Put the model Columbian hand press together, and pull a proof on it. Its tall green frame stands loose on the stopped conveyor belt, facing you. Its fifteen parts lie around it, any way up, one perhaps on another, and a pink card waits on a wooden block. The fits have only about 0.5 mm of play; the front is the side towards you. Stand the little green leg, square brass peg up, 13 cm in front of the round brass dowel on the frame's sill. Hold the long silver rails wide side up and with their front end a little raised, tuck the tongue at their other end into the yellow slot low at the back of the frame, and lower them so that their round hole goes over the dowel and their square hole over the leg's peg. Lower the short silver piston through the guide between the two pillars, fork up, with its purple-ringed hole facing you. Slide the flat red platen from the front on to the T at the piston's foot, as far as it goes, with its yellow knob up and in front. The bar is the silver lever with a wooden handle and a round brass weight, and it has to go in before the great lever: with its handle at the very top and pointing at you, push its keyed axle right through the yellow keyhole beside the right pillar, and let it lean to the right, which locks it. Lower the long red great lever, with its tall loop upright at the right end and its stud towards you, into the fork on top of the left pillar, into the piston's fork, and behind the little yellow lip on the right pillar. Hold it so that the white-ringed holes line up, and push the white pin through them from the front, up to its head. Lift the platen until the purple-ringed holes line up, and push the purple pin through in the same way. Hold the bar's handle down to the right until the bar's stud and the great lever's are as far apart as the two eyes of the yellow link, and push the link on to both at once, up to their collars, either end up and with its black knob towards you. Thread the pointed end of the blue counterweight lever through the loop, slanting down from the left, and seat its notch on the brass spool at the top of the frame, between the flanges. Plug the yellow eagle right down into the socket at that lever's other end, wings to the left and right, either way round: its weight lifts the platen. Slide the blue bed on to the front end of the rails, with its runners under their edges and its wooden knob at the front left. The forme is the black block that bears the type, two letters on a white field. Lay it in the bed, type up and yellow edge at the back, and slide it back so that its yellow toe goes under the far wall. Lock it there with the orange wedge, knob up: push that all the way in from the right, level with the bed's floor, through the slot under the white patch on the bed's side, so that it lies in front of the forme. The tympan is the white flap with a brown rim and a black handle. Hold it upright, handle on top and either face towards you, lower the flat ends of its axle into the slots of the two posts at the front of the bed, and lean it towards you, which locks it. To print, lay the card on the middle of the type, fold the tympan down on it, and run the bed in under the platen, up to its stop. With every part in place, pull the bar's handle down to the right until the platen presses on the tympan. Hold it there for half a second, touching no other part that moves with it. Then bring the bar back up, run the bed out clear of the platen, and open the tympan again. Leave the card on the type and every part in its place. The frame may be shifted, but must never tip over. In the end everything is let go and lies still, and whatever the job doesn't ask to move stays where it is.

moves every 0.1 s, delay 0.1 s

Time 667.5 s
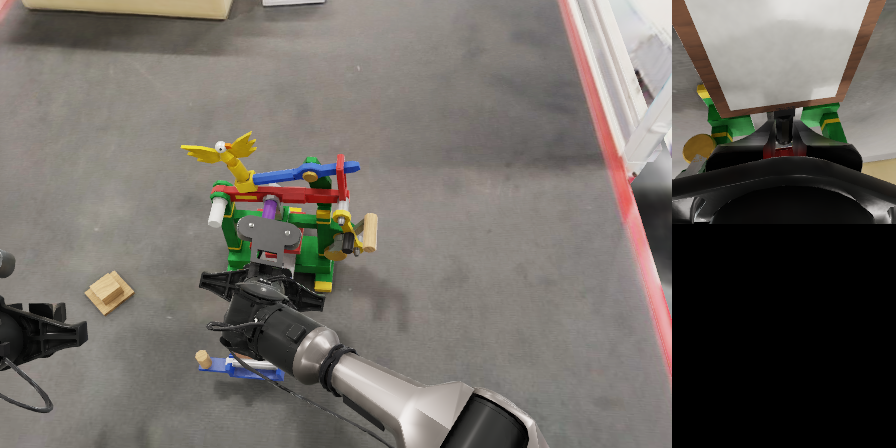C556 R476681345493581559401487507014 L418644313497574567400500496041

R505505502505502490500
R505502501505501491500
R505499501505500492500
R505496501505500493500
R505495501504500493500
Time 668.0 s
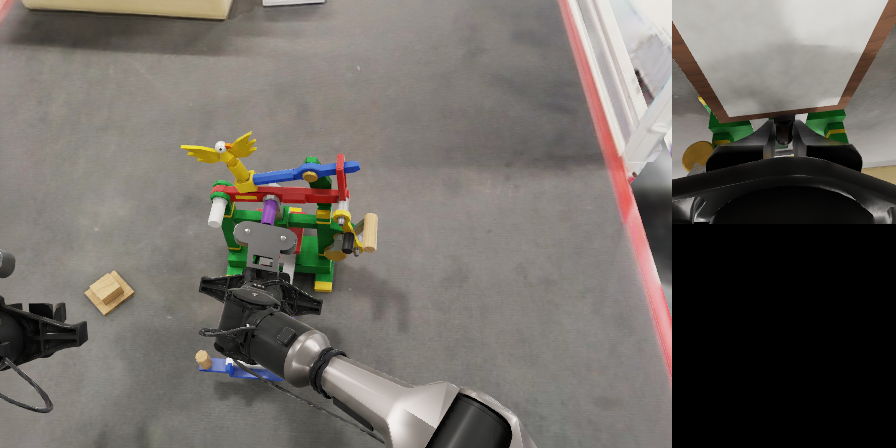C556 R476684345496581559401490508014 L418644313497574567400500496041

R505495501504500493500
R505495501505500493500
R504496501504500494500
R504497501503500496500
R504499501501501497500
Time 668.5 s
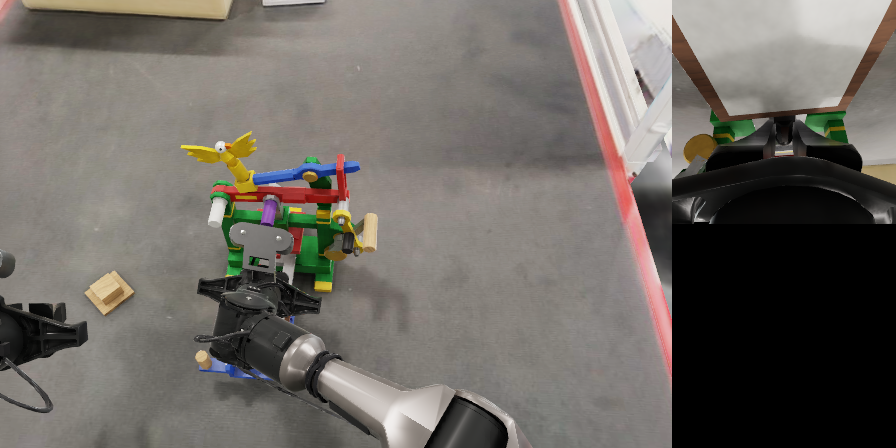C556 R476683345499579561400493507014 L418644313497574567400500496041

R504500501
R503500501
R502500501
R502500501
R502500501
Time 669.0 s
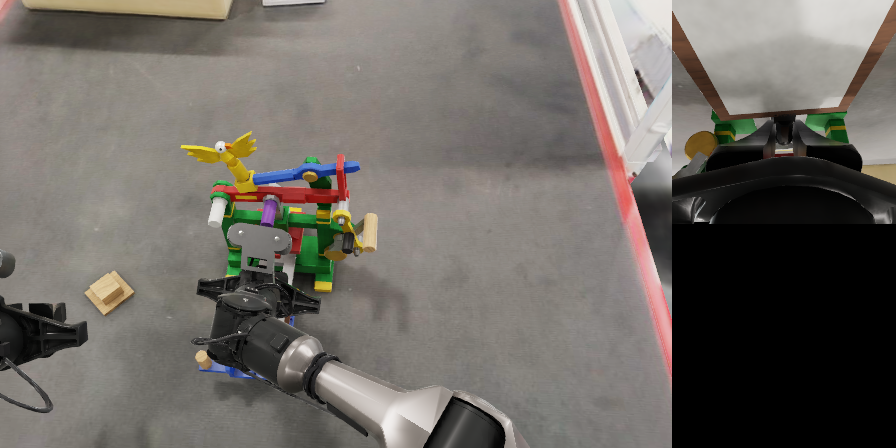C556 R476682345500579562400495507014 L418644313497574567400500496041

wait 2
R501500500501499500514 L489508506500498503500
R501500501501499500511 L478516511501495506500
R501501501500499500510 L468522516504494511500
R500499501500500501505 L463523517508494516500
L470516514508496513500
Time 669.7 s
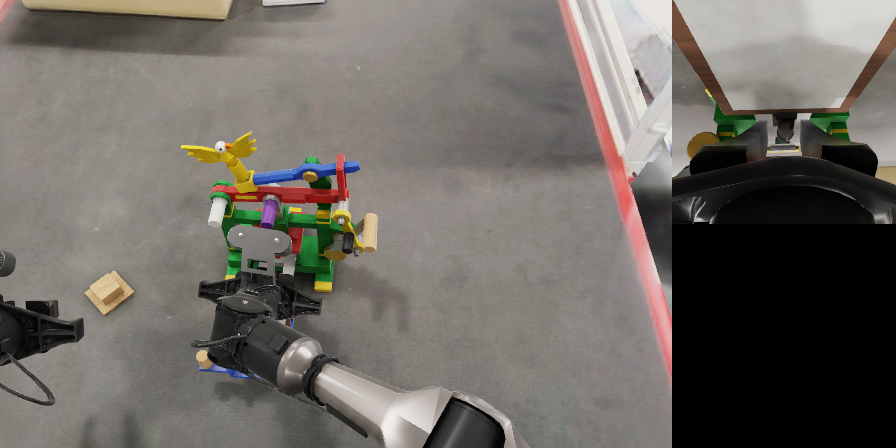C556 R476683345501579562400496507030 L410650317487572569401490492041

R501493491 L475517513509500514500
R502488482498500500500 L479520514510504516500
R506482480497497501500 L490528512510510515500
R510478482497494502500 L502532509509515512500
R520483482495489503500 L516533503507518507500
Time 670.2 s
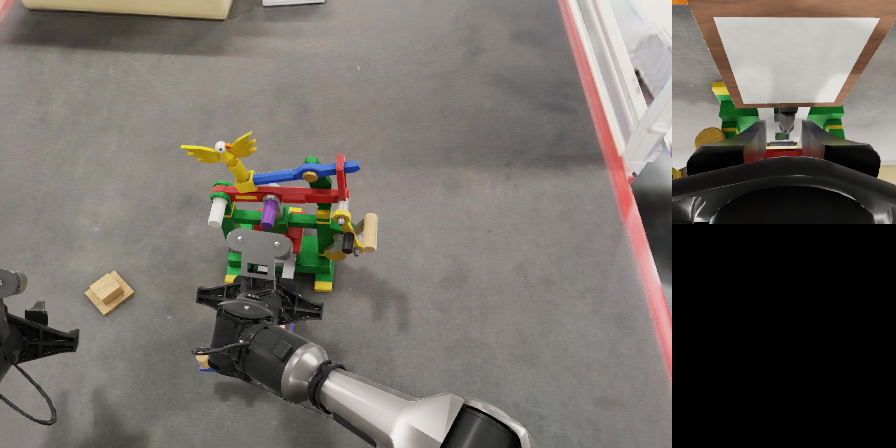C556 R477679340499579561400496504030 L403660322478561576404472495041

R527488483494484504500 L524532498505519503500
R524494488495486504500 L522524497503515500500
R525496486496486505500 L524522493502514498496
R525498481497485506500 L527523489500514495500
R524499480497486507500 L528524487499513494500
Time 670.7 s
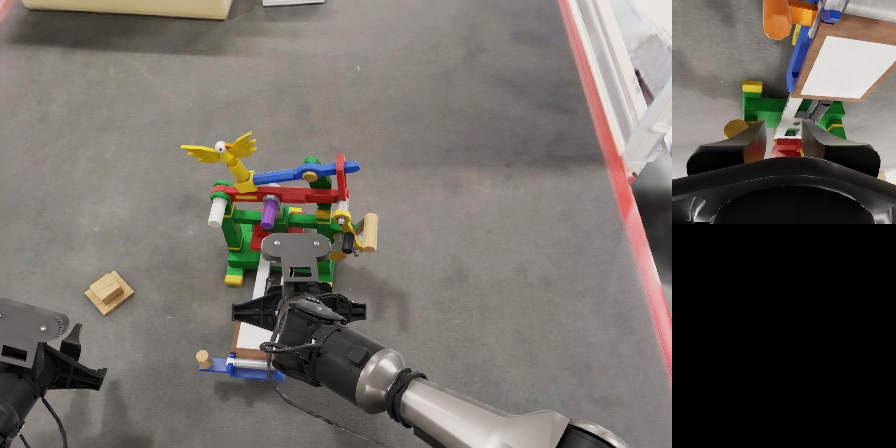C556 R490673331484583554402492483030 L412672320497557582407468519037

R525499479499487508500 L529524484498513492500
R525500478501488509500 L530523481497512491500
R523502478501488509500 L530523480497511490500
R512505483502489511500 L531522477496511490500
R501507488503490513500 L531521476495511489500
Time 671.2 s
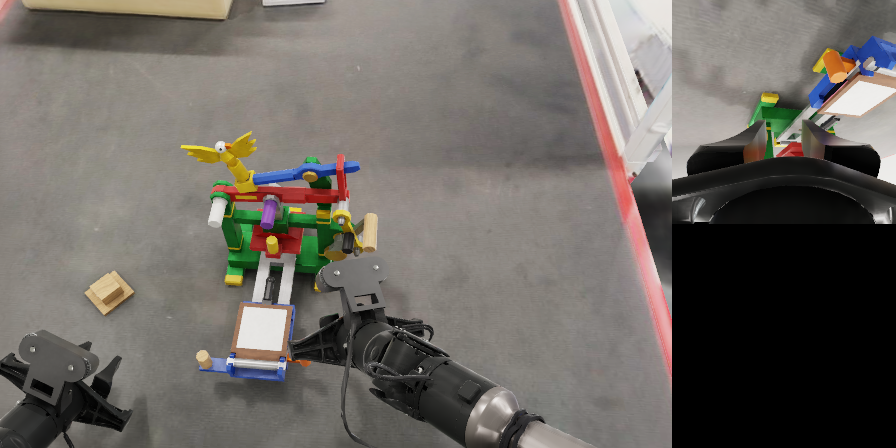C556 R503671321469580551407486466030 L425681313519559579410478538037

R494508492503492515500 L529519476495510489500
R484514507506494517495 L533514478495512487500
R475518521508497519495 L537508481495513485500
R478516529510501517495 L533499491497513487500
R488514532511506513495 L527493499499511489500
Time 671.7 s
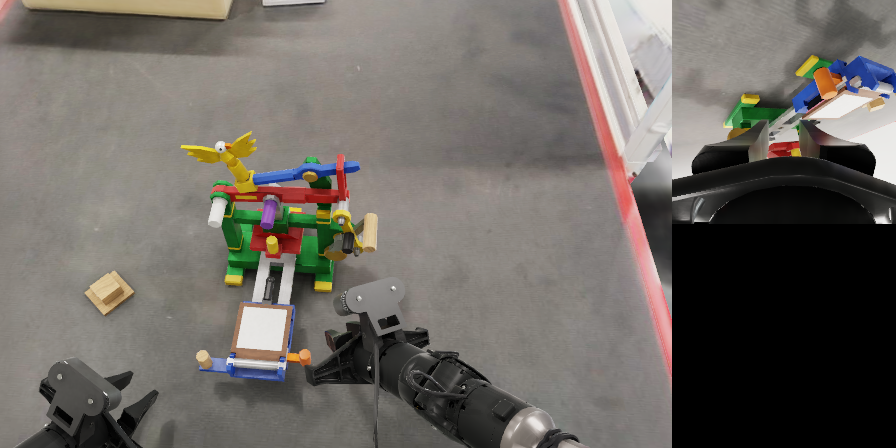C556 R500675321452570552415476453025 L437686305540559570417490556037

R497509534512509510495 L522489505501510491500
R501506535513510509495 L521486509502509491500
R508505535513511507495 L525481512503513491500
R513505534512513505495 L529477515503517490500
R517504533512514503495 L521482511502512492500
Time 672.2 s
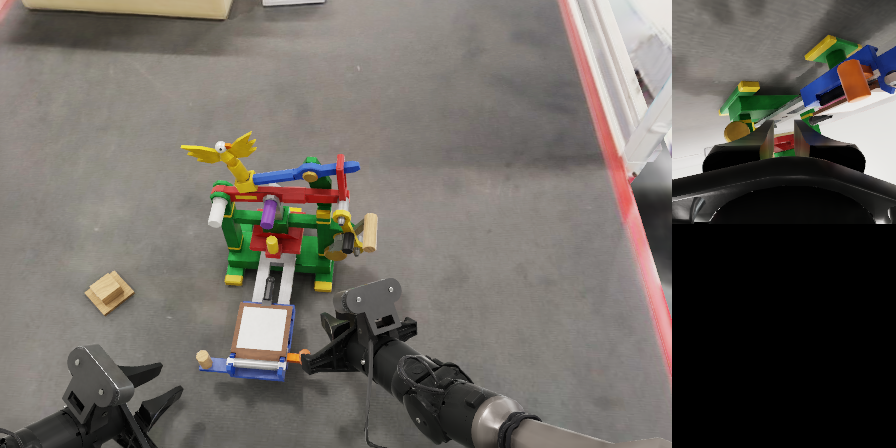C556 R499679329449558563415477452016 L447681307558554561429496571037

R519504533513514502495 L511489505501505494500
R524503533514515500495 L504495501500500496500
R527503531513515499495 L502497501499498496500
R527502528512514498500 L501497502499497496500
R525501526511513499500 L501497502500497496500
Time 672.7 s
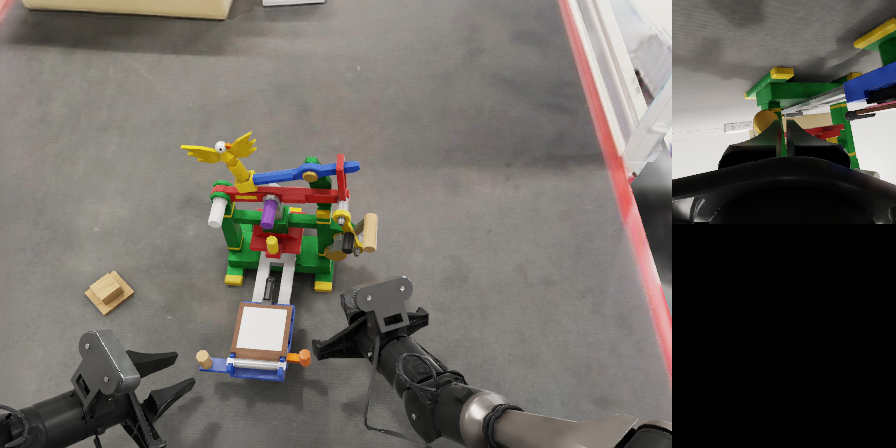C556 R505681337458551575410487459003 L451679309566551555437497578037

R519500521508511500500 L500497502500497497500
R517498519508510500505 L500498502500498498500
R516497518508510500500
R517496519509510499500
R517496519509511499500
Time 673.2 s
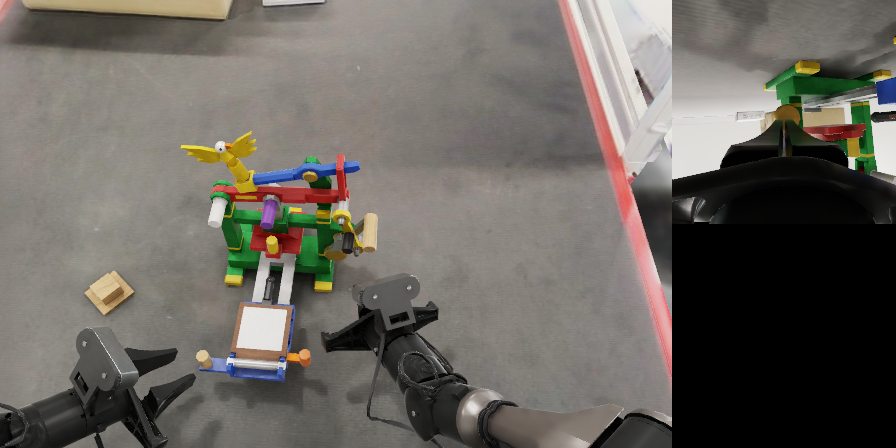C556 R509681340464547581408494463002 L451678310566550557435499576037

R517495519509511500500
R516494518509510500500
R513494516508509501500
R512495515506508501500
R510496513505508502500
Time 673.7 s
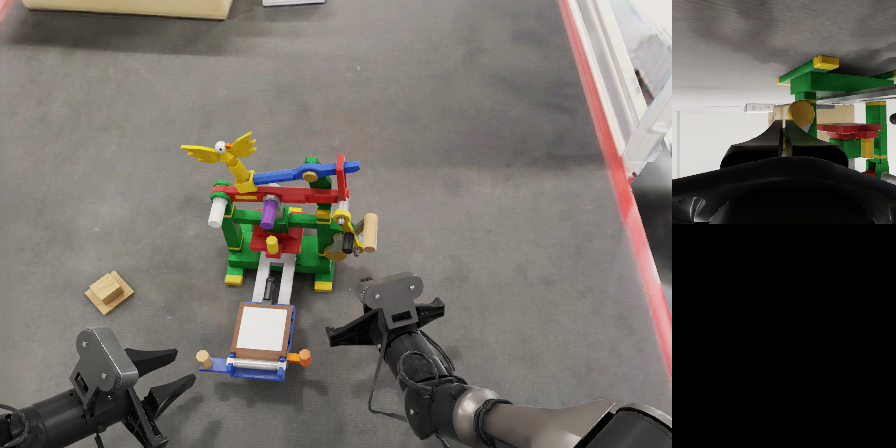C556 R511680342469544584406499466002 L451678310566550557435499576037

R509496513505507502500
R509495513505507502500
R508495513505507502500
R508495511505506502500
R506495507504504502500
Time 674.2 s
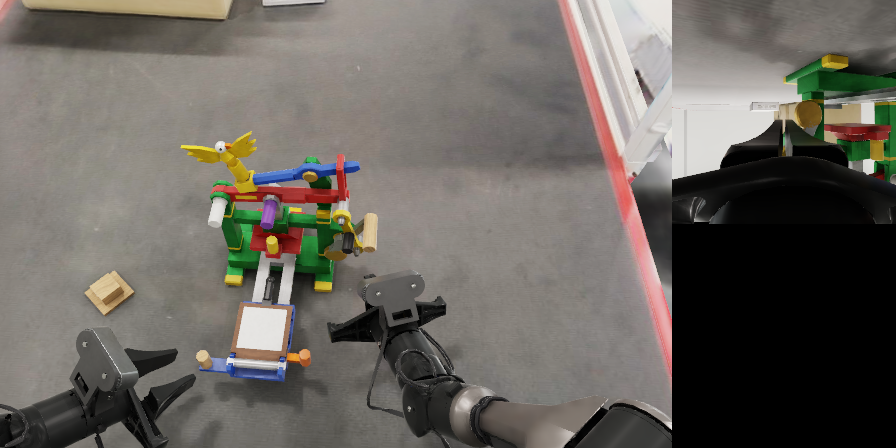C556 R513681344472543586405499470002 L451678310566550557435499576037

R503496504503502501500
R501497502
hold
hold
hold
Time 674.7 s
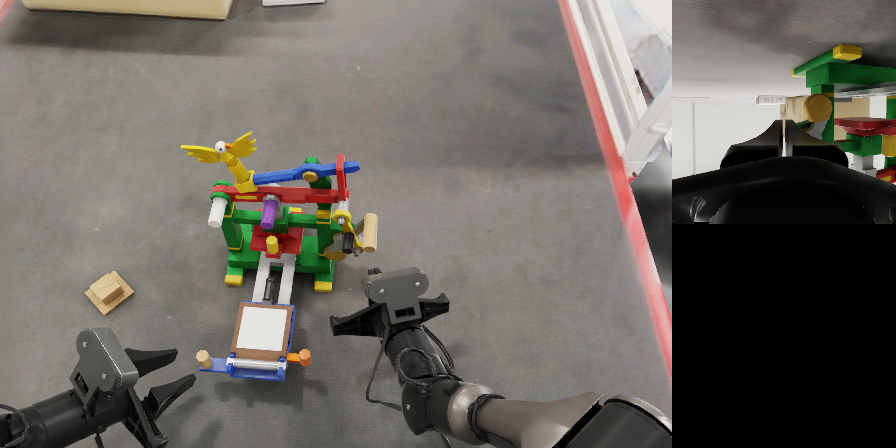C556 R514679346474540588404499472002 L451678310566550557435499576037

L503502503
L507503506
L509505509
L507505512
L505505513502499502500
L502502512503499502500
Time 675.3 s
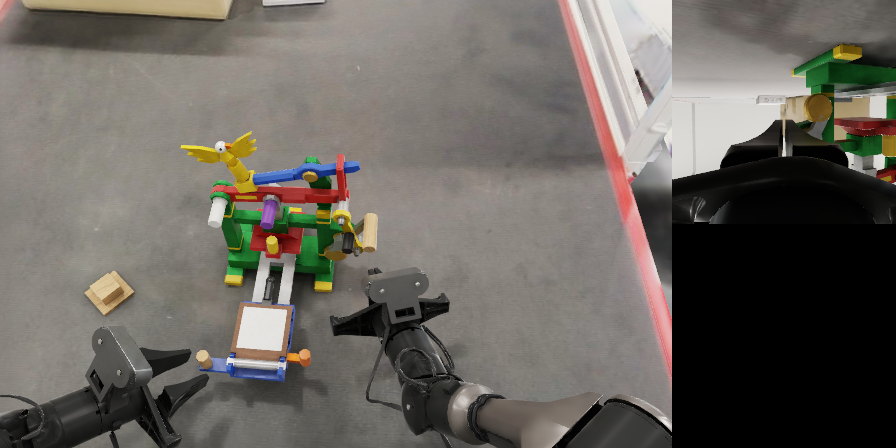C556 R514679346474540588404499472002 L455680311567549555436502577037

L502501510503499502500
L502502509
L503503508502500501500
L503503508
L503501508
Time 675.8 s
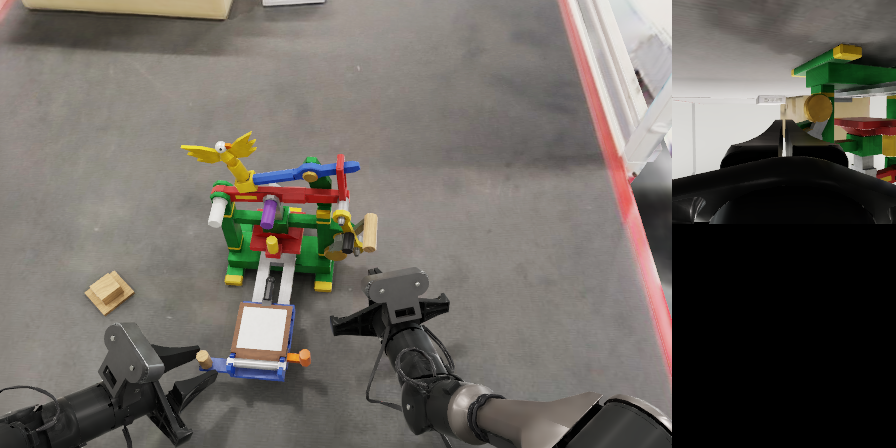C556 R514679346474540588404499472002 L457682312567549556435503576037

L502498506
L500496506
L499495505
L500495504
L500495504
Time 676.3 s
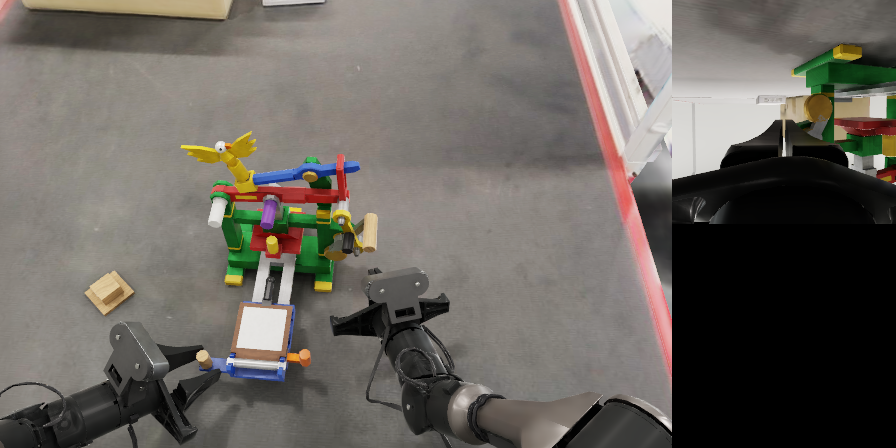C556 R514679346474540588404499472002 L458683313567549556435503576037

L499495504
L499496503
L499497502
L500498501
hold
hold
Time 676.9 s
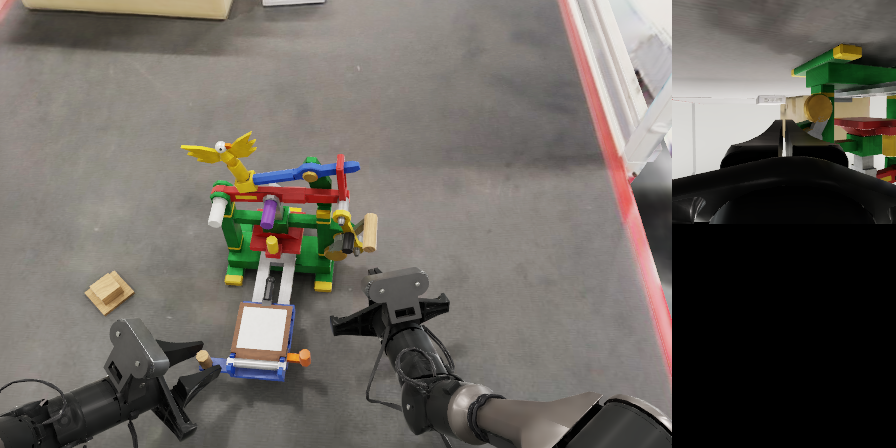C556 R514679346474540588404499472002 L458683314567549556435501576037

hold
hold
L500500500499500500463
L500500500500500500463
L500500500499499500479
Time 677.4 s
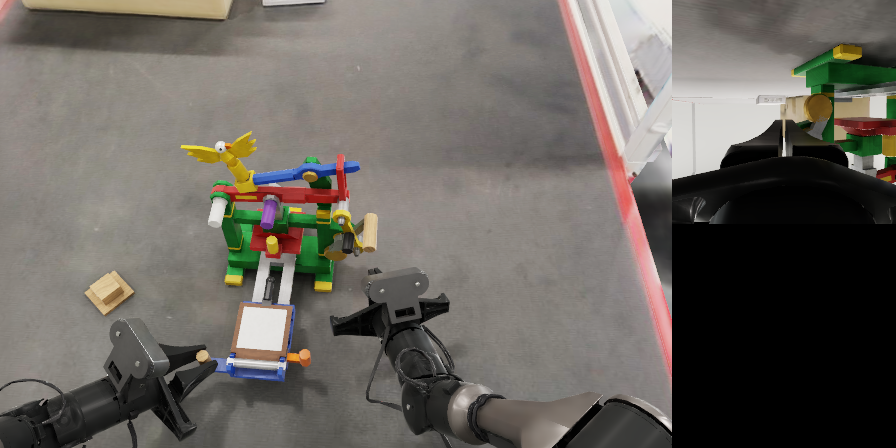C556 R514679346474540588404500472002 L458682314567549556435500576019

L500500499499499499485
L500501499499499499485
L500501499499500499485
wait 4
L501502503
L502505507498500499490
L502503517
L501502525
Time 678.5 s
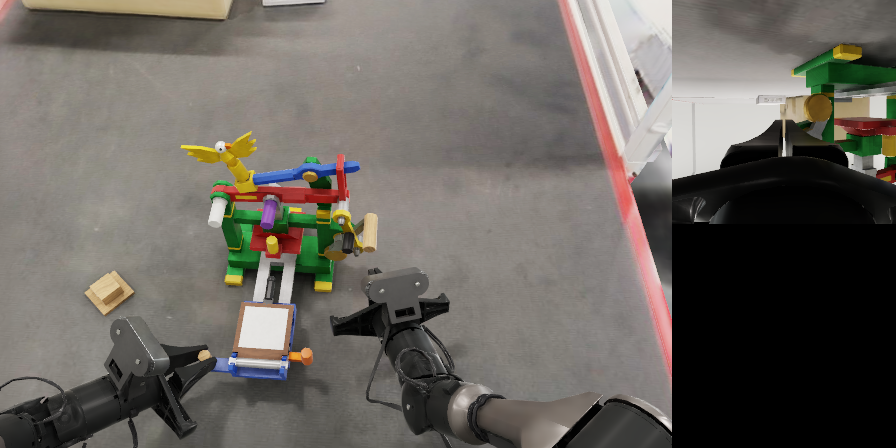C556 R514679346474540588404500472002 L458682316567549556436501576016

L501500530500499501490
L501499531
L501499531
L501498532501500501490
L500496532502500501490
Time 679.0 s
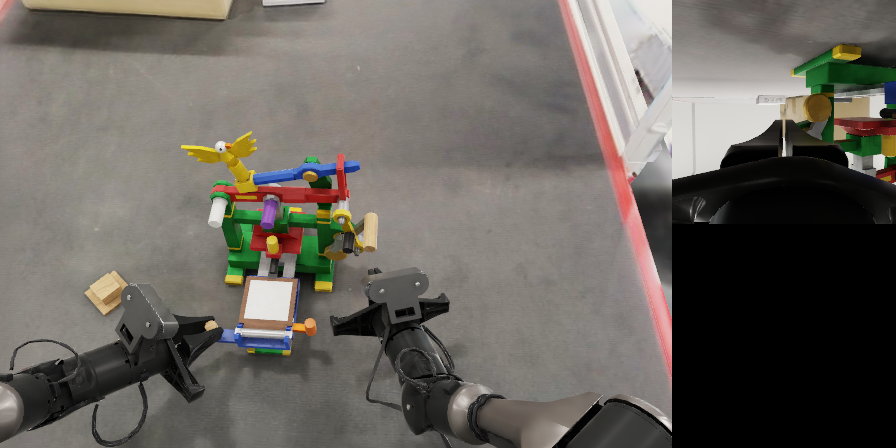C556 R514679346474540588404500472002 L459682327567548556435502576016

L500495532
L501495532
L501495530502499502490
L500496522502499502490
L500497519
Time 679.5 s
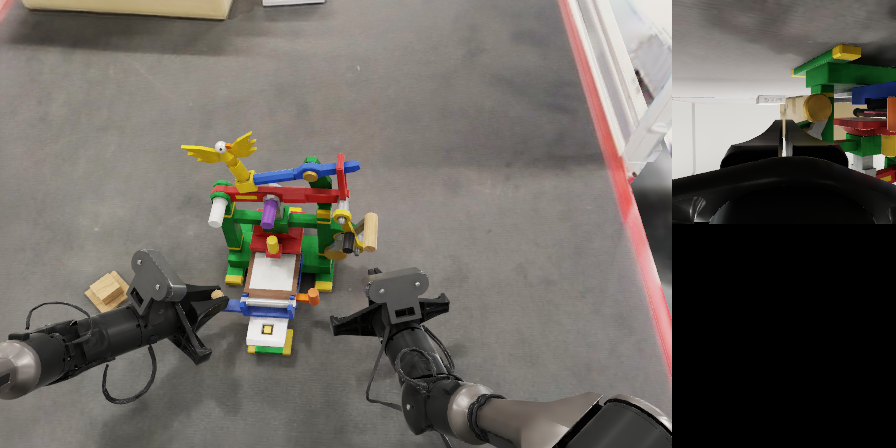C556 R514679346474540588404500472002 L459683339567548556435502576016

L500498518
L501499518
L500499515501500502490
L500499513
L500498512501500503490
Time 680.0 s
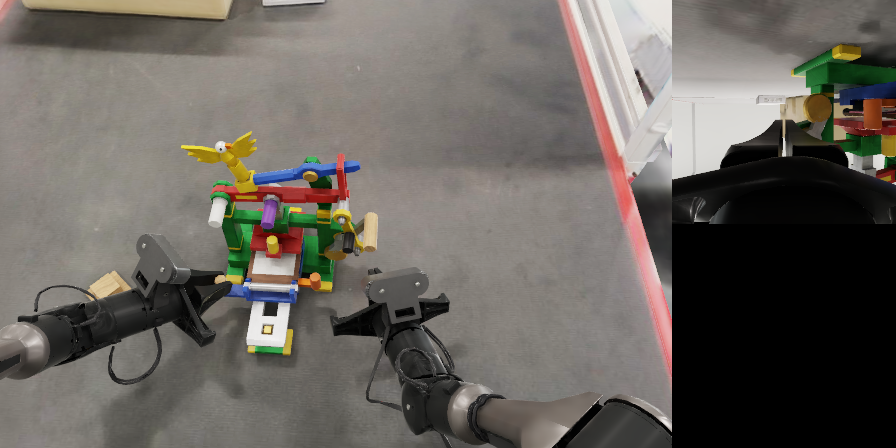C556 R514679346474540588404500472002 L460683344568548556435503576016

L500497512502500503490
L500497512502500503490
L500497510502499503490
L500497507502499503490
L500497505502499503490
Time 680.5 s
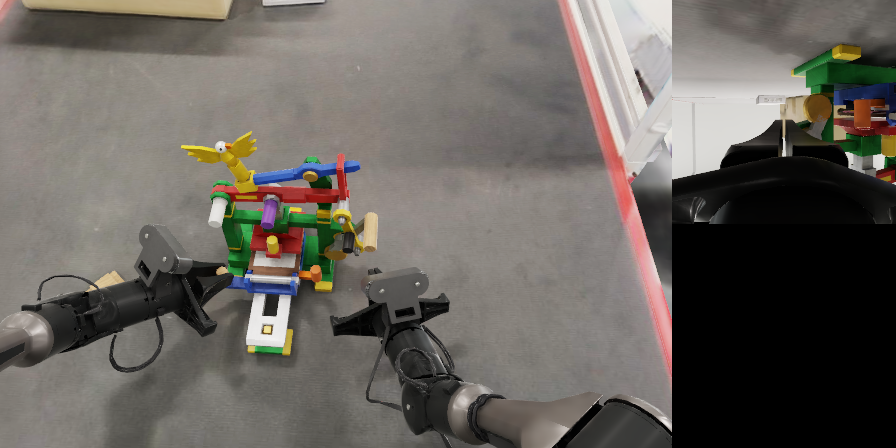C556 R514679346474540588404500472002 L460683347568548556436503576016

L500497504502499503490
L500497504502499503490
L500497504502499503490
L500498504502499503490
L500498503
L500498503
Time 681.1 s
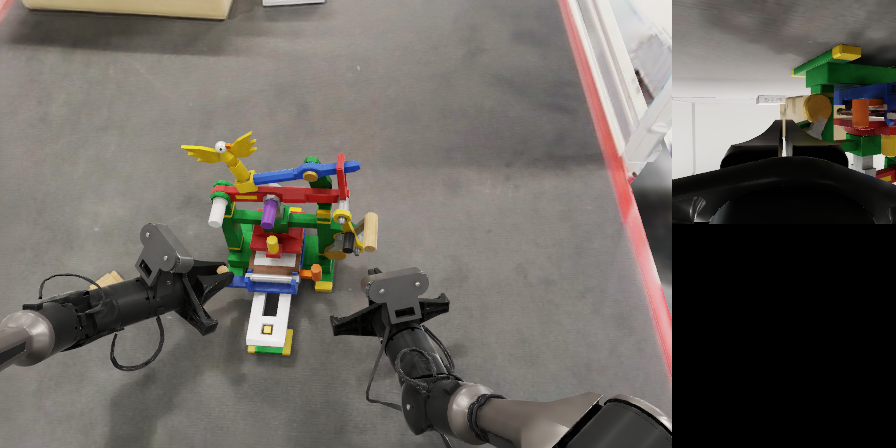C556 R514679346474540588404500472002 L460683347568548556435502576016

R490500500499499501500 L499498503
R480500500499498501500 L499498503
R472502501 L500498503
R471505500498498499500 L500498503
R474506500498498498500 L499498503
R479506499498498498500 L500498503
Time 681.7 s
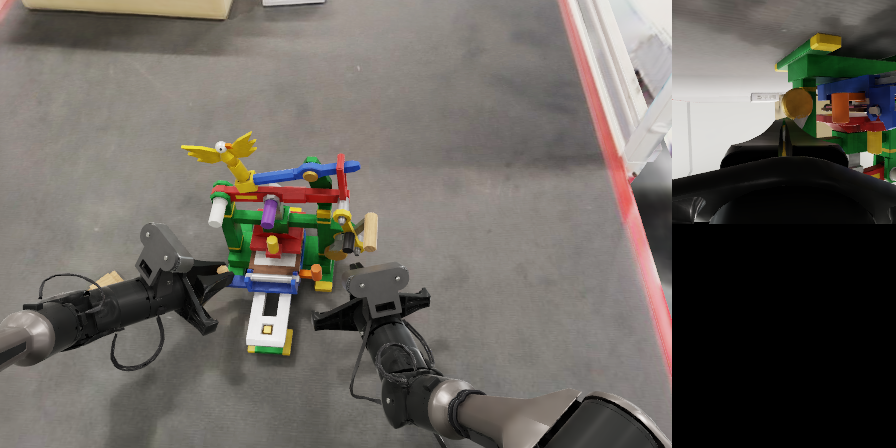C556 R506678347472538588404498471002 L460683347568548556435502576016

R483506499 L500498503
R486506498 L500498503
R487505498 L500498503
R487504498 L500498503
R489503498 L499498503
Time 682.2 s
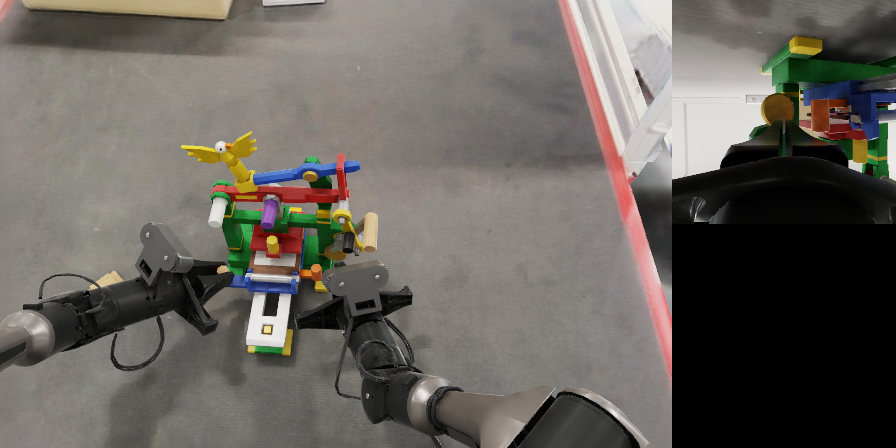C556 R501680349472539588405499470002 L460683347568548556435502576016

R491505498499500498500 L499498503
R492506498499501497500 L500498503
R493505498 L500498503
R495502498 L499498503
R496501497 L500498503
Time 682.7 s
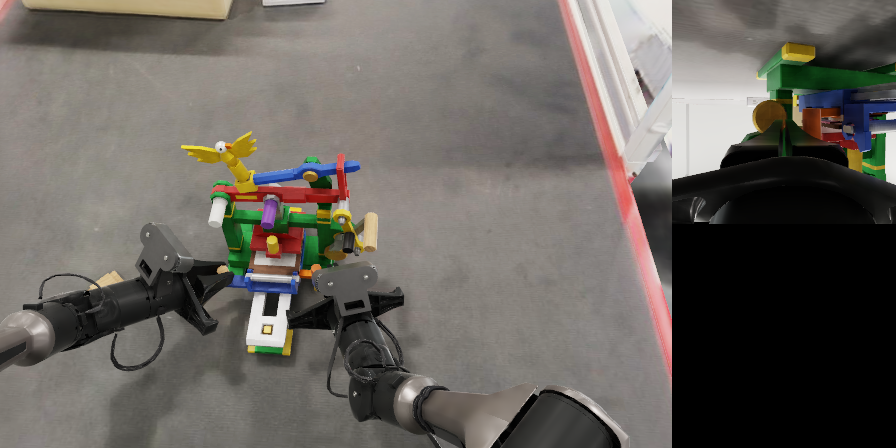C556 R499682349474540588404501472002 L460683347568548556435502576016

R496500497 L500498503
R496500497 L499498503
R496499497 L500498503
R497499497 L500498503
R498499498 L499498503
L500498503
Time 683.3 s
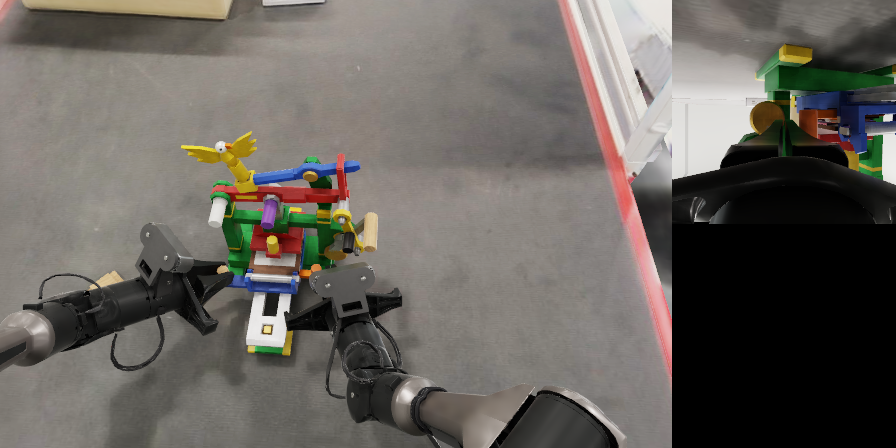C556 R498682348474541588404501471002 L460683347568548556435502576016

L500498503
L499498503
R500503500 L500498503
R500506500499501500500 L500498503
R500507500 L499498503
R498507501 L500498503
R497506501499500500500 L500498503
R496504501 L500498503
R496503501 L499498503
